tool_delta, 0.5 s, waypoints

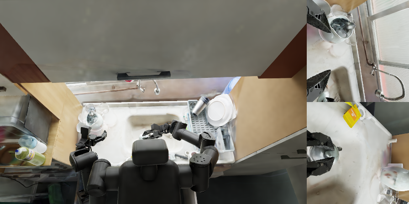R -59 1440 467, -78 62 -10, -13 0 99, 20. L -361 1212 458, 16 60 78, 98 -1 -20, 95. Camera 1561, 1 88 48, 100 -1 0

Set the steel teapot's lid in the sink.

R519498483499499500491
